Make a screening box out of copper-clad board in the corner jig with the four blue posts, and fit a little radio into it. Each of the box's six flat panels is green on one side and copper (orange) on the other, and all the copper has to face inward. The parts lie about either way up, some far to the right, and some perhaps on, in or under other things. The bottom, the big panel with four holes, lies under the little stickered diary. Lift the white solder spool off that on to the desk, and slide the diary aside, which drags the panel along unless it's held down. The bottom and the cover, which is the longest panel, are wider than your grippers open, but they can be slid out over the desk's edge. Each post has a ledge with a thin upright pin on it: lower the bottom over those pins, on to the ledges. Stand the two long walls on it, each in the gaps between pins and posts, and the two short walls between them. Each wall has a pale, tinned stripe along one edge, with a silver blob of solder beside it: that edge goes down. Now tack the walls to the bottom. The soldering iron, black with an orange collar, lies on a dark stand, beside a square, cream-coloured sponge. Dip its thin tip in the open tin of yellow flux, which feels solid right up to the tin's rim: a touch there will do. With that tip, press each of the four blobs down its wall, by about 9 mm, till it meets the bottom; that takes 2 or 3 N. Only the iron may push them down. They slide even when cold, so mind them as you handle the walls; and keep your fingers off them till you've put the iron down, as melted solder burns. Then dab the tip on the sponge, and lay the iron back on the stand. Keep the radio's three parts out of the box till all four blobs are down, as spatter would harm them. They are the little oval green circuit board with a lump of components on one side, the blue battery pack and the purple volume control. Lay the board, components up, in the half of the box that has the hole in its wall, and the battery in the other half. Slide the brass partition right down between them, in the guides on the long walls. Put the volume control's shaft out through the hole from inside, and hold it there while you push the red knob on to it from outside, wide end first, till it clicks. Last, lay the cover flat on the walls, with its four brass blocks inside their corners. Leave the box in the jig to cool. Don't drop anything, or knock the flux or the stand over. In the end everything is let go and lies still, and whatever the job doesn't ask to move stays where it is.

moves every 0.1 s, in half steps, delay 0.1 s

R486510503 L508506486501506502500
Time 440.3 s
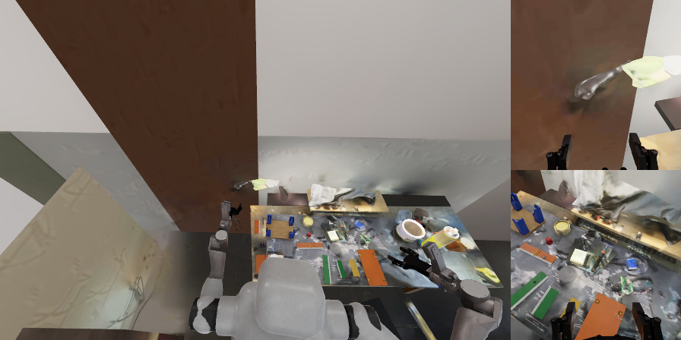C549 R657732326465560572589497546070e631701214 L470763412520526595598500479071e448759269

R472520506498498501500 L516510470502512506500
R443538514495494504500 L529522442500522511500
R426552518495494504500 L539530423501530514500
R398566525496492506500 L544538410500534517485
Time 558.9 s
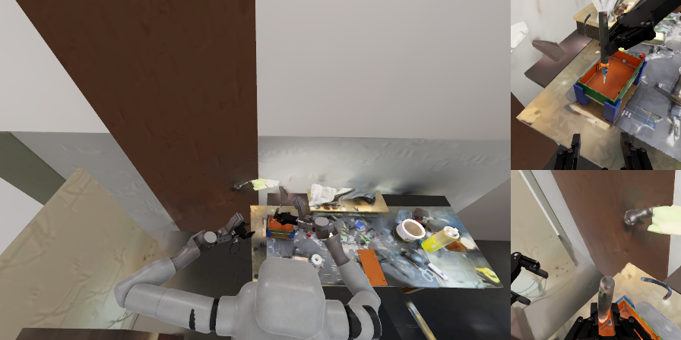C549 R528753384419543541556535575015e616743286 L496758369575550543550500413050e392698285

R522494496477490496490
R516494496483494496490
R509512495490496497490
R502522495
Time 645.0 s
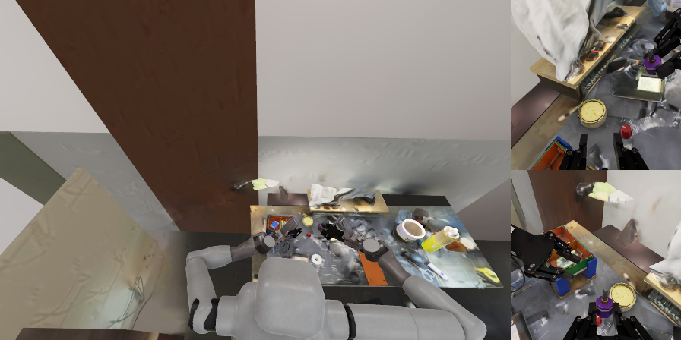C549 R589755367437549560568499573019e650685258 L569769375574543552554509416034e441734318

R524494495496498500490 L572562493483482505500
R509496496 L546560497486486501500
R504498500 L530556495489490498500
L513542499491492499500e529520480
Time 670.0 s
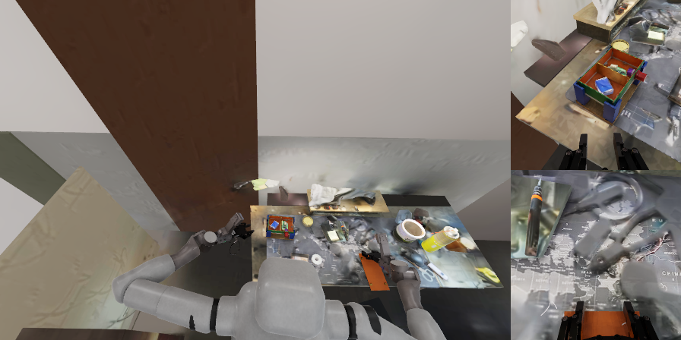C549 R660794347500581559600500501049e640713235 L496758369575550543550499414032e392693287

R497506493
R498506494
R498506494
R498506494
R498506494
R500506494
R500506494
R498506494
R498506494
R498506494
R500506494
R498498501
R498492507
R499468509
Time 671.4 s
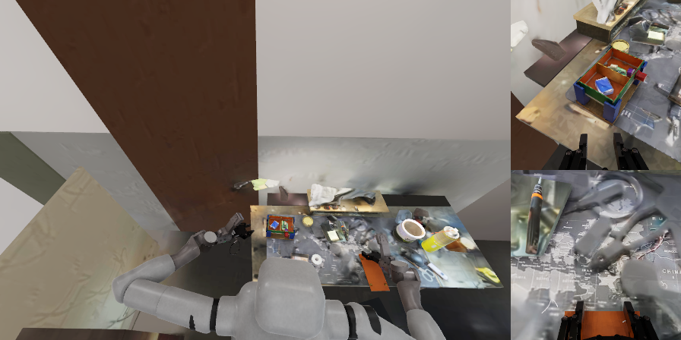C549 R660795347500581558600500501049e639713234 L496758369575550543550499414032e392693287

R500444511503500501500
R501444504510506509500
R499460487514512518500
R501480463519522531500
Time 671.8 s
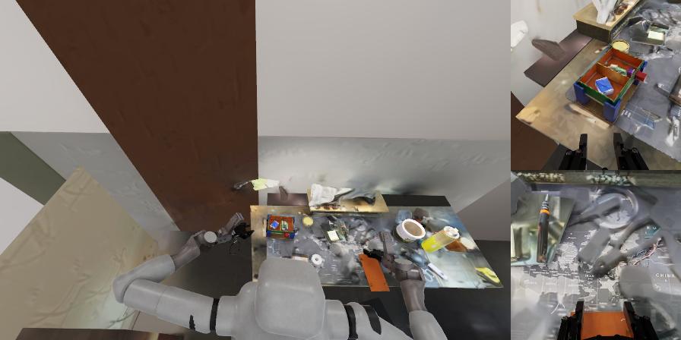C549 R659786346496579561600507497049e636714230 L496758369575550543550499414032e392693287

R501484452526528539500
R505490436531534546493
R506490427533538552493
R508490422534540553488
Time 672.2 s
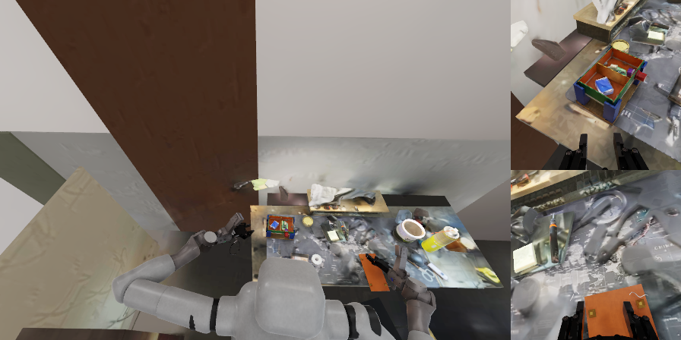C549 R658784334487562577589541481044e624721218 L496758369575550543550499414032e392693287

R508490422536540553492
R510490421535542551488
R509490419535542551492
R507490420535540551488
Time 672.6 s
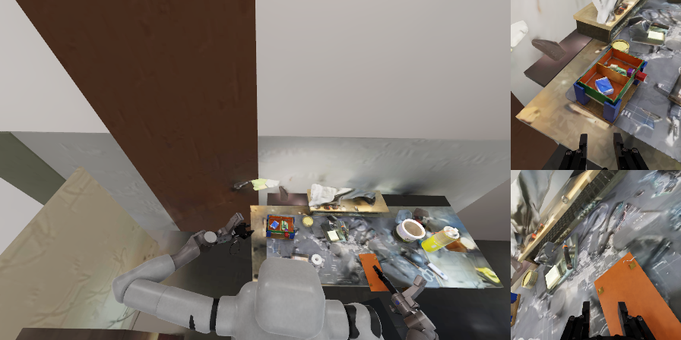C549 R657781319492536593560577476030e606727209 L496758369575550543550499414032e392693287

R507492420535540551492
R507492424533538547491
R507494429532536543494
R506494440527530537500
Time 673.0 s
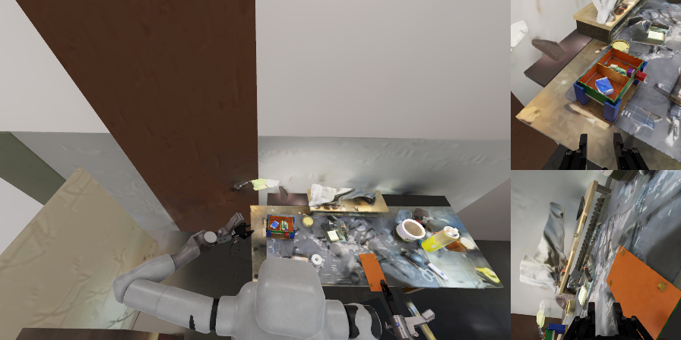C549 R658780304508513599523596486019e591731205 L496758369575550543550499414032e392693287

R506494448523526532500
R506494461518520523500
R505496468515518518500
R505494479511512511500
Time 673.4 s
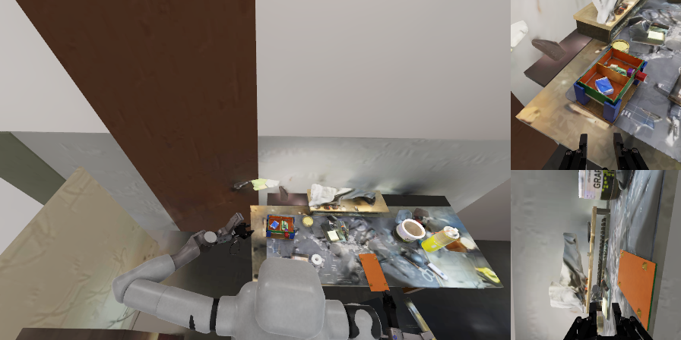C549 R658779295522502598503600497018e583732205 L496758369575550543550499414032e392693287

R505496485507508508500e503486490
R506496493e513486489
hold
R504498500
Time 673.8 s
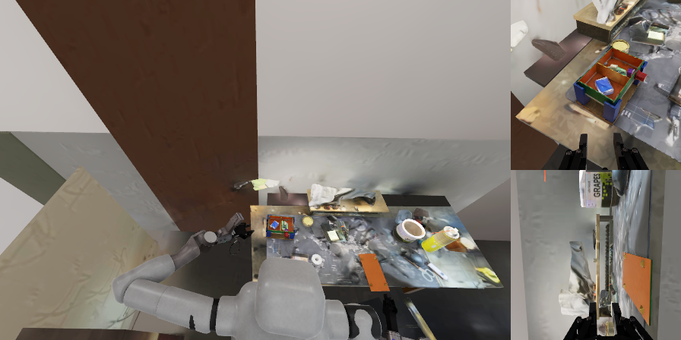C549 R657779293525500597499600500018e582731204 L496758369575550543550499414032e392693287

R507496502
R507496502
R504498500
R504498500
R504498500
R504498500
R504498500
R504498500
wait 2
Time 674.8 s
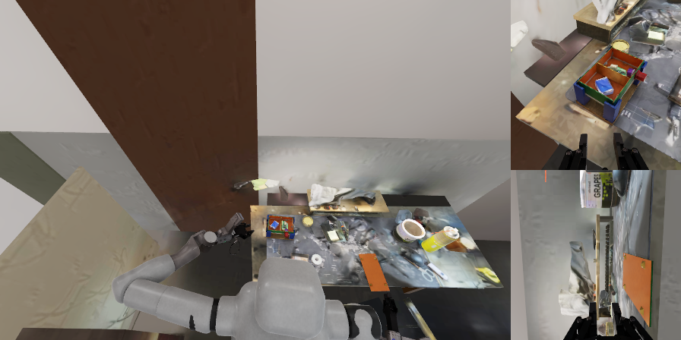C549 R658779293525500597499600500018e582731204 L496758369575550543550499414032e392693287

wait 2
R500518500
R498536501
R495558504
R495568504
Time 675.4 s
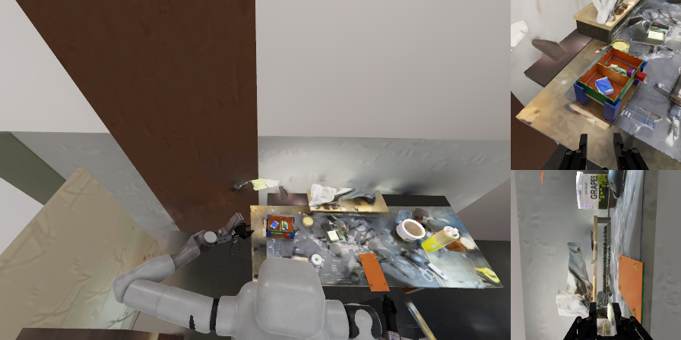C549 R659785293525500597500600500018e584733206 L496758369575550543550499414032e392693287

R497566508e531522524
R498558511e529520525
R500536522
R503516529
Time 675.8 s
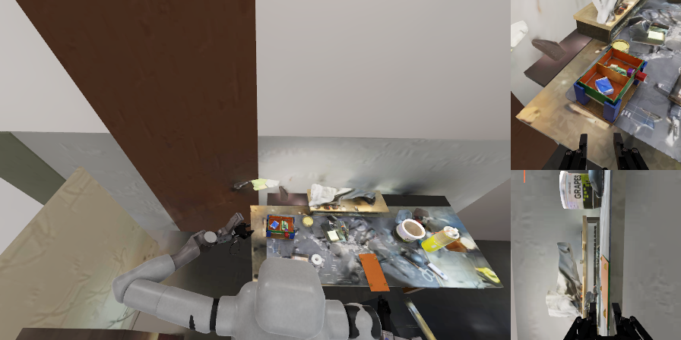C549 R659795295525500597500600500018e589738210 L496758369575550543550499414032e392693287

R503502531
R504500526
R503498525
R504498526
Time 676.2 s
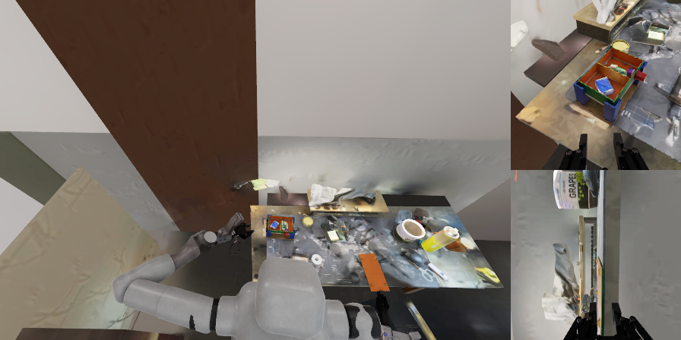C549 R660796300525500597500600500018e590740213 L496758369575550543550499414032e392693287

R501498523
R499498520
R498498511499500498482
R498498507499500498482
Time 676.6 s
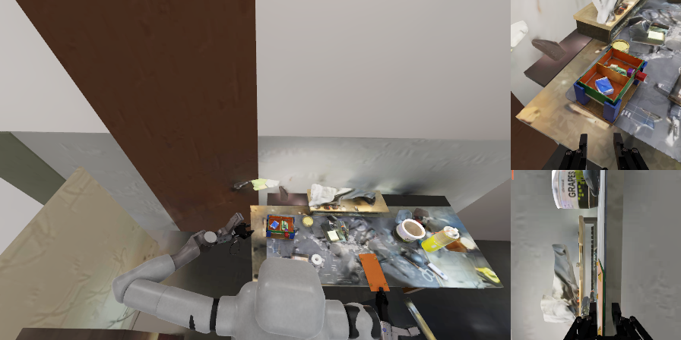C549 R661796303525500597500600500009e590741214 L496758369575550543550499414032e392693287

R496498501500498500491
hold
hold
hold
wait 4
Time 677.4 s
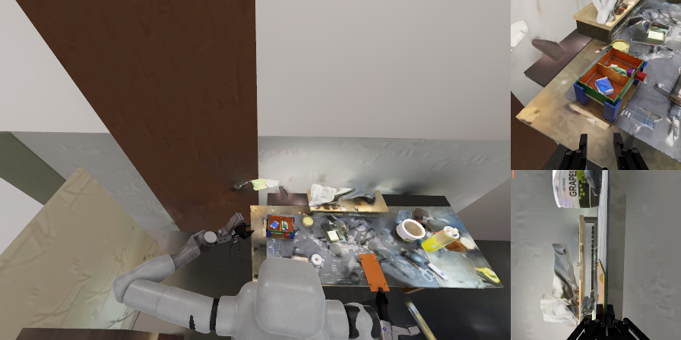C549 R661796304525500597500600500003e590740213 L496758369575550543550499414032e392693287

hold
R500488500 L499498498511502500500
R500476500 L500498496519504499500
R502452499 L500502485532508498500
R502436499 L499500481544510498500
R494424502504500494498 L499502475554512496500
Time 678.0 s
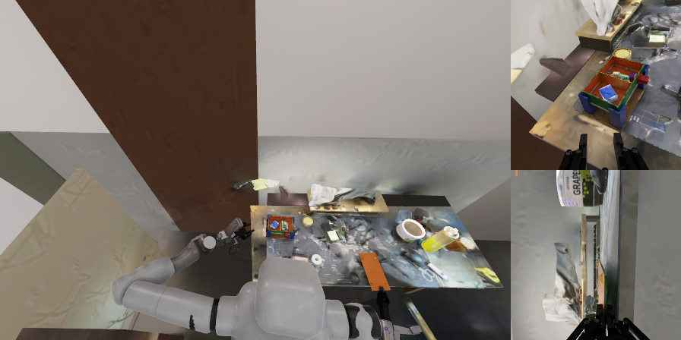C549 R660789304524501597500600499003e588738210 L496755368578537550545522414032e392694286

R487420505505498490498 L496504474564516494500
R460432518507492474498 L495508470565518496495
R437444527509488458498 L493510471565516496495
R408454540516482447498e496496495 L494506474566518493494
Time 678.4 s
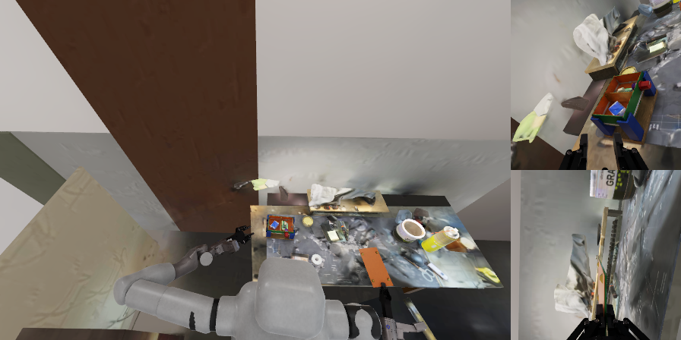C549 R653775307518493598518598503003e585734207 L496753363585506552537562431029e393699288

R394452548518478437498e504500500 L494506474567520495500
R385456551518474435498 L494504479563518497500e522554524
R387452551522476436498 L493502481559516496500e522554519
R390450549525476437498 L492502486550512496500
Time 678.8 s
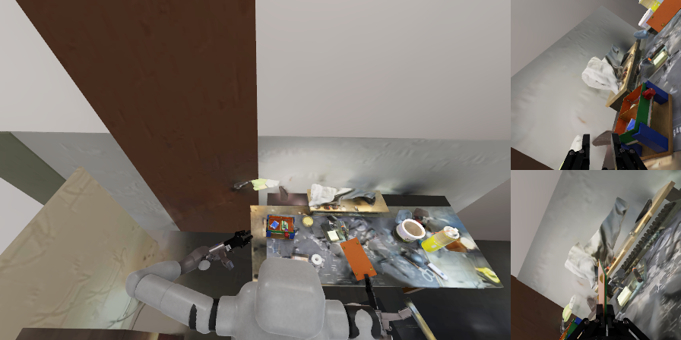C549 R630767316494478597559578521003e585735208 L496752357592482535532587462026e397707294

R390450549527474436498e530508512 L494500490543512496500
R393452546529472437498e546506514 L497498493535510497500
R392456542530468439498 L497500497527506498500
R397458538532470440498 L499500496519504499500
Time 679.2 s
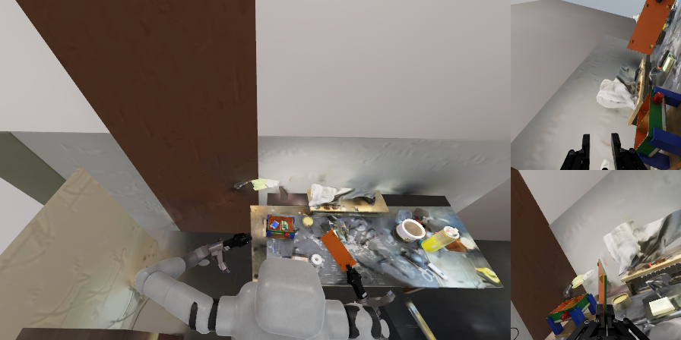C549 R607759325462471588579539547003e591738211 L495751355593472522532593484026e401713298

R401456537535470441498 L499502498513502499500
R404458535538468444498e573508538 Le502516489
R406458535541466445498e588502543 Le498514484
R402464530538462444498
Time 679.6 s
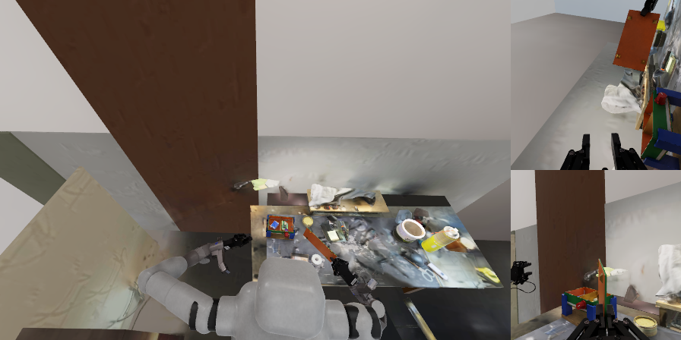C549 R587753331432473568572491568003e601741219 L495751354593470519533594489026e402715298

R406462528540464448498
R410458529544466448498e565506567
R412460528546466448498e571498573
R412462522547462450498
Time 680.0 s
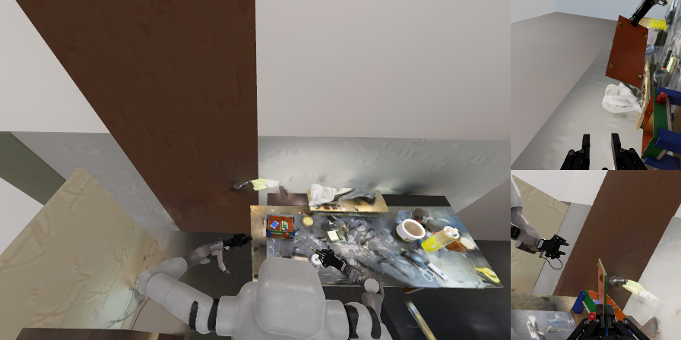C549 R569748336410489543542448574003e613742232 L495751354593470519532594489026e402717297

R414460523548464453498 Le497510488
R420460521552466456498e547500593 Le499510486
R423458517554466457498e549490597
R430466512553468460498
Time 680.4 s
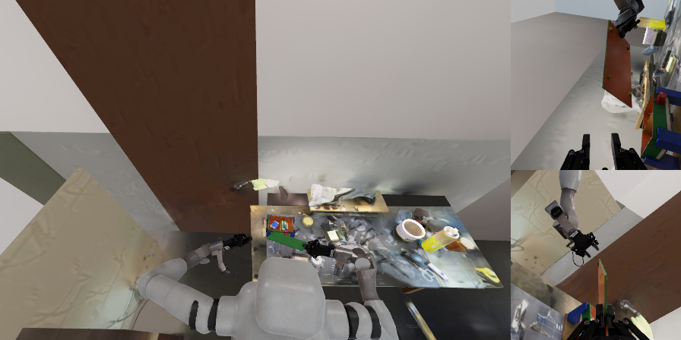C549 R552743340402511519502418557003e621743248 L495751354593470519532594489026e402717295

R436462512552472467498
R446466510546476474498e518490573
R454466509541480480498e523482564
R467476504532484483498 Le499508487
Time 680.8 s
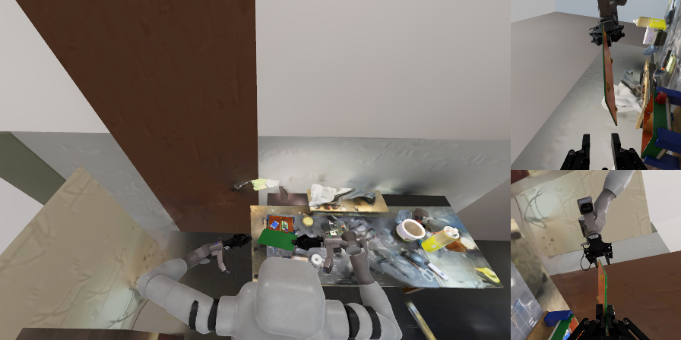C549 R542739342404528509475407527003e624742262 L495751354593470519532594489026e402718295

R471478503527486487498 Le499510487
R479484502519490493498
R485484500512494497498e520478518
R491490499506496500498e523476508
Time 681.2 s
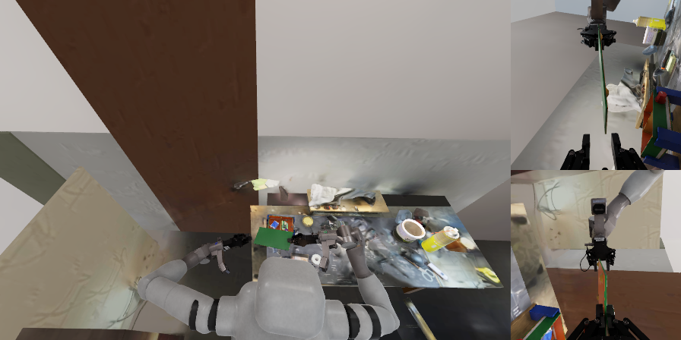C549 R537736343406532507469406513003e626741268 L495751354593470519532594489026e402719294

R499498498
R499496498
R500494500
R498494501
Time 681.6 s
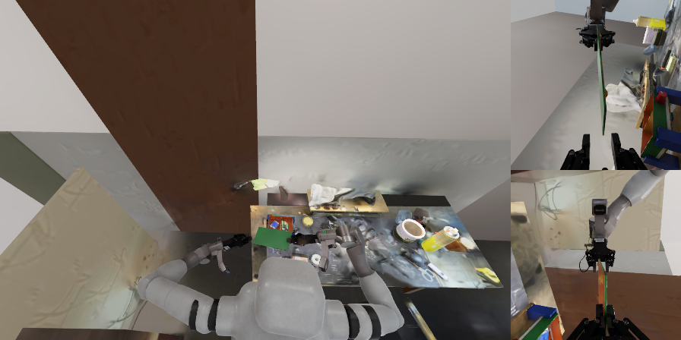C549 R537736342406534506467406512003e628738269 L495751354593470519532594489026e402719294

R498494501
R499494498
R499496498
R499496498
R498494501
R498492501
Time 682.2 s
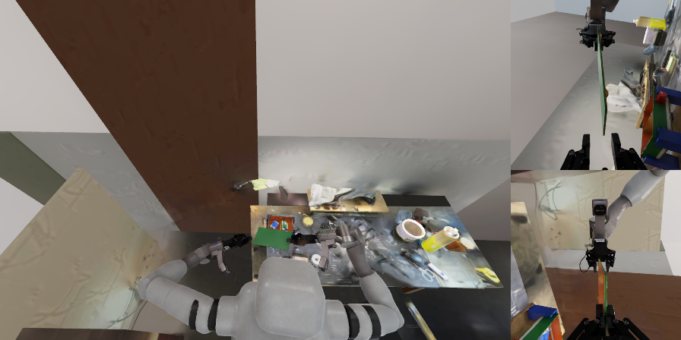C549 R537736342406534506467406512003e628738269 L495751354593470519532594489026e402719294

R500494500
R499494498
R499494498
R500494500 L511498502
R498494501 L524498501499500498500
R497494499 L535494501
R499494498 L537494501499502496500
R499494498 L530490501
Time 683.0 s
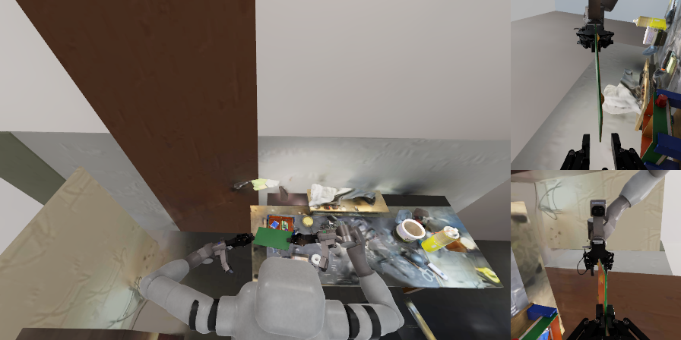C549 R537736342406534506467406512003e628738269 L500751355593470519533594488026e403721295

R498494501 L525490503
R498494501 L519490505e504512494
R498494501 L517490504e503512492
R499494498 L509494501499498498475
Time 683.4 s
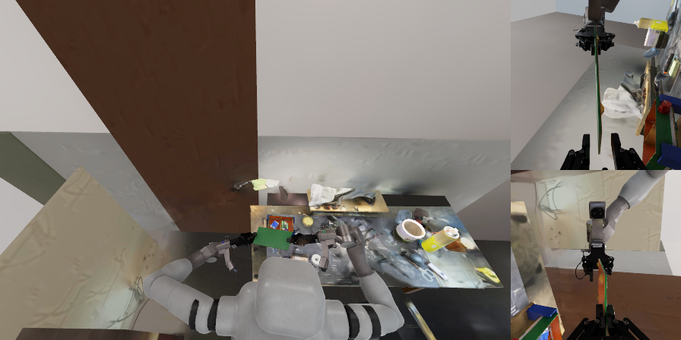C549 R537736342406534506467406512003e628738269 L504750356593469519533594488026e404722295

R499494498 L504496499499500498475
R499496498 L501498497500500500486
R497494499
R498494501
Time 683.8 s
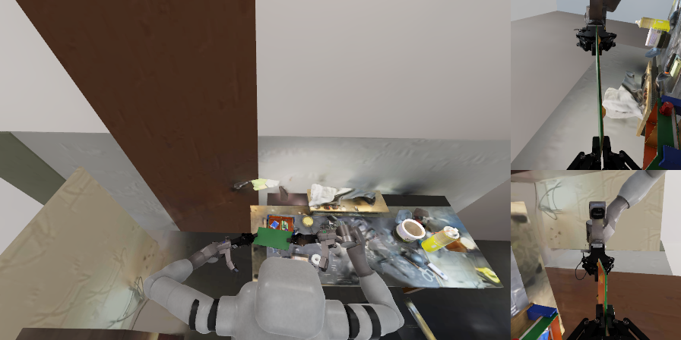C549 R537736342406534506467406512003e628738269 L505750356593469520534593488003e404723295

R498494501
R499494498
R499496498
R499496498
R497496499
R497496499
R497496499
R499494498
R499494498
R497496499
R497496499
R499496498
R499496498
R498496501
R498496501501500502517
R499496498501500502517
R499496498500500500514
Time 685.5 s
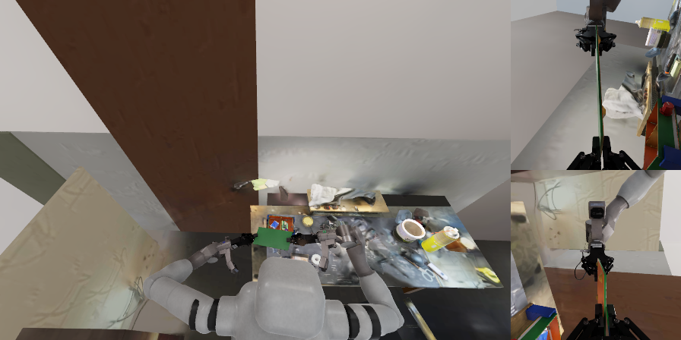C549 R537736342406533506468406512016e628738269 L505750355593469519533593488003e404723295

L497500503
hold
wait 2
R513496499
R525492499
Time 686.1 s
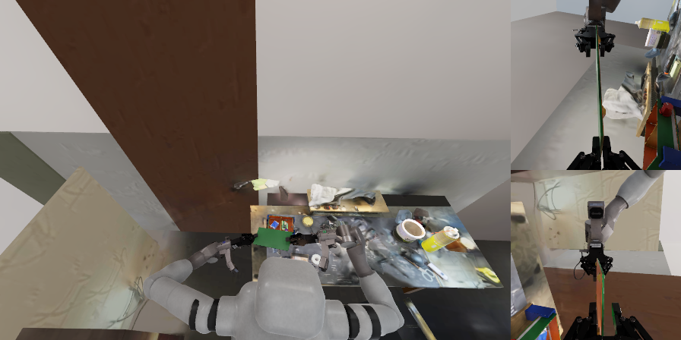C549 R538735342406533506468406512019e629737269 L505750355593469519533593487003e404723295

R543488500500502500500
R555486502498504501500
R547500510487514501500e532464472 L508506514501496504498
R534512515477522502500e522474468 L514512529504494509498
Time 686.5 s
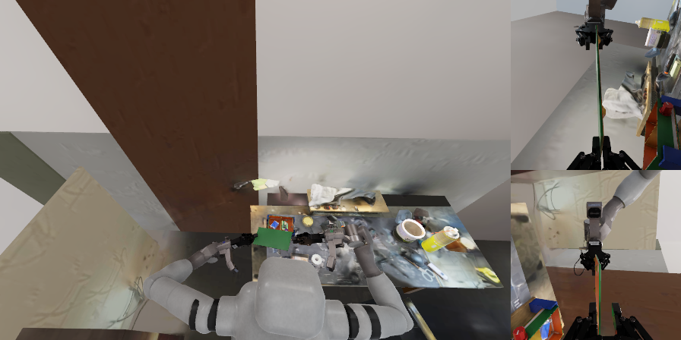C549 R546732343406532509470406516019e633733265 L505751356593470520533594488003e405723295

R527526520464530508500 L526522554505490517498
R527528524458536512500 L532528576507484523498
R531536529451542513500 L538530586510482526498
R533538530449544513500 L539532590508480527498
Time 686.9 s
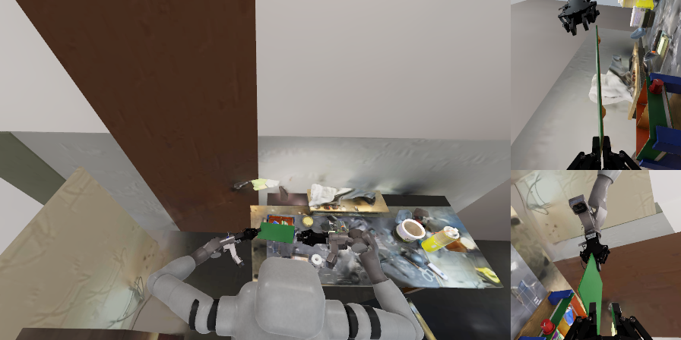C549 R552737349408530524485414549019e636730258 L511757370595485529518598494003e408725299

R532540528448544514500 L536526581507482523498
R532538528448544516500 L533522567506486521498
R534538527448544516500 L524520551504488516498e521516511
R534538527448544516500 L517518538502492510498e518516508
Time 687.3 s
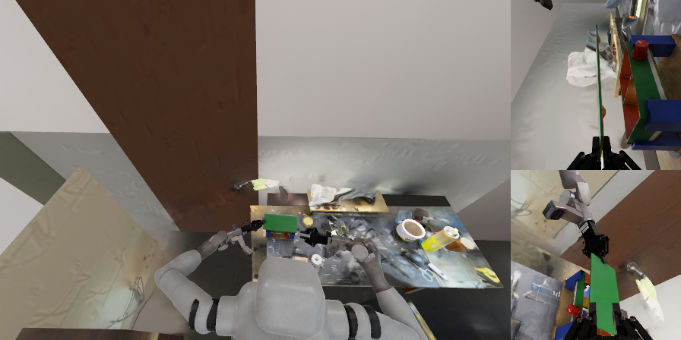C549 R559745355415533541514439578019e636729251 L518763384592498539503600500003e412727303

R534536527451544517500 L507528519500496506498
R534534526453544516500 L503534507
R532530522456540515500 L501528502
R530526521460536513500 L500524500
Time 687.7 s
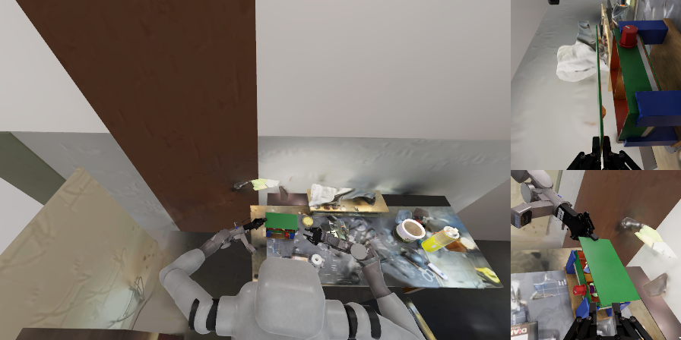C549 R566752361426541554546472584019e635729247 L519768386592500540500600500003e415729305

R524522518466532511500 L500512500
R522516517472528511500 L501506497
R516510513480522508500
R515508511483518507500
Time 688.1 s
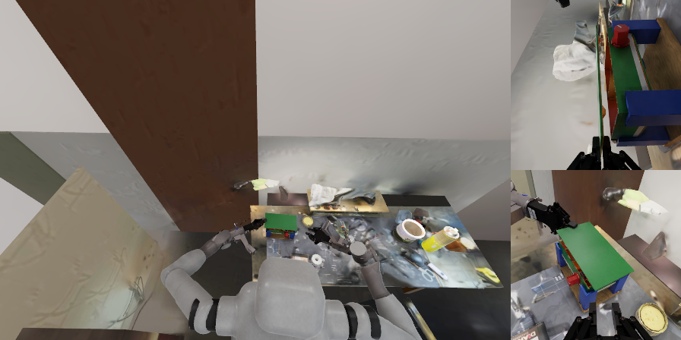C549 R571757364434548558564494577019e633731247 L518769386591500540500600500003e416730305

R509502507490510506500
R507500506495506504500
R506500504
R503500503
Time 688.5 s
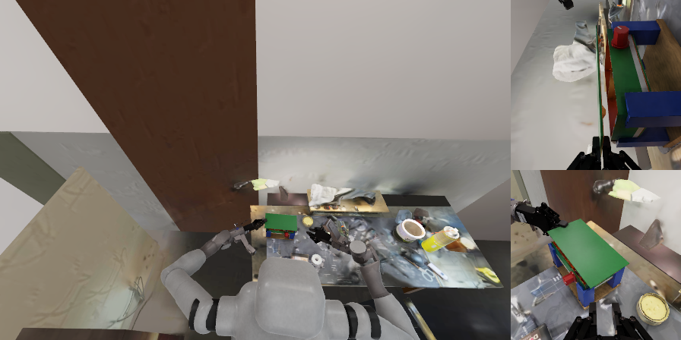C549 R572758365436550558567500574019e632732247 L519769386592500540500600500003e416730305

R503500503
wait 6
L500506500
L501510497
L501512497
L501510497
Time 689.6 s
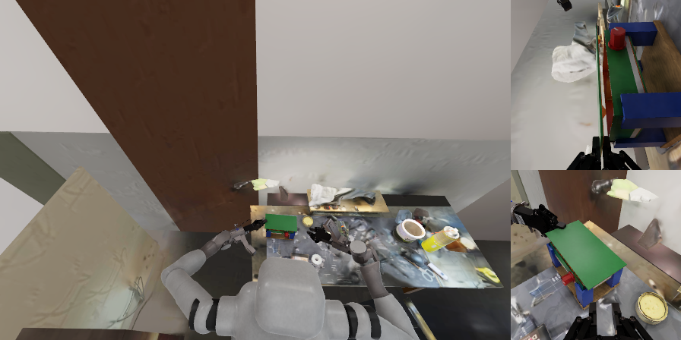C549 R572758365436550559568500574019e632732247 L519771386592500540500600500003e416731305

L502508499
L500508500
L500508500
L500508500
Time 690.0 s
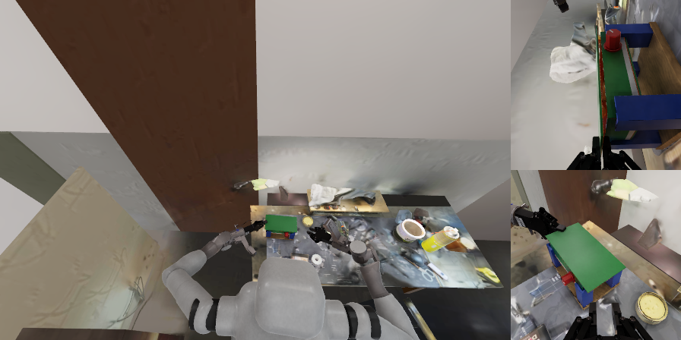C549 R572758365436550559568500574019e632732247 L519772385592500540500600500003e417731305

L500506500
hold
hold
hold
